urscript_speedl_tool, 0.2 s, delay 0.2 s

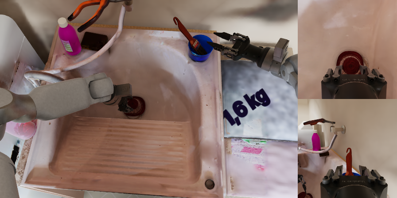R 225 781 571, -80 22 56, 57 -2 82, 43. L -72 1086 447, 33 92 19, 8 18 -98, 48. Camera 910, 0 92 40, 100 0 0

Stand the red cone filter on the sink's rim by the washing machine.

speedl(in_tool([0.000, 0.000, 0.000, 0.00, 0.00, 0.00]), a=5) # right
rq_move(145) # right
speedl(in_tool([0.038, -0.026, -0.114, -0.01, -0.01, 0.00]), a=5) # left
rq_move(244) # left
